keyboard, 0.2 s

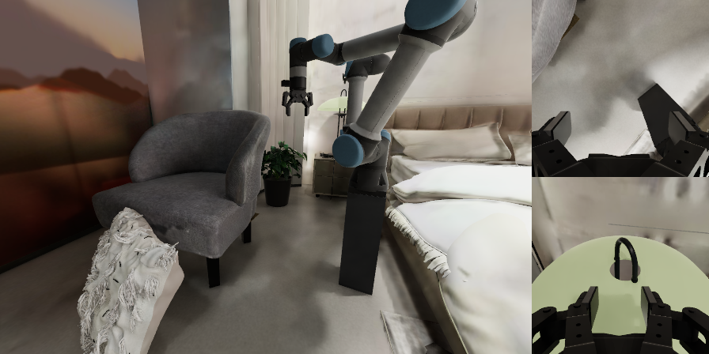R 709 -344 2004, 7 52 85, 100 -1 -7, 39. L 145 -36 1020, 3 100 -1, 93 -2 37, 85. Camera 664, 0 24 97, 100 0 0

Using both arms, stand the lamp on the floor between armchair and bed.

R> d16 f26 w34 q8
